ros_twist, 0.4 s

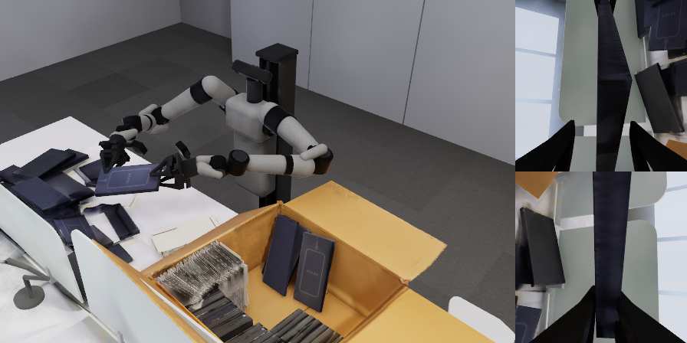R 661 -37 299, 74 58 -34, 41 2 91, 14. L 599 135 328, 71 -64 -29, -38 1 -93, 45. Base. Camera 1352 1275 1263, -60 -57 -56, -69 72 0

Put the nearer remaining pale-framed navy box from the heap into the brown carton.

right_twist: {linear: {x: 0.000, y: 0.001, z: 0.001}, angular: {x: 0.00, y: 0.00, z: 0.00}}
right_gripper: {position: 0.010}
left_twist: {linear: {x: 0.003, y: 0.002, z: -0.003}, angular: {x: 0.01, y: 0.00, z: 0.01}}
left_gripper: {position: 0.045}
cmd_vel: {linear: {x: 0.000, y: 0.000}, angular: {z: 0.000}}
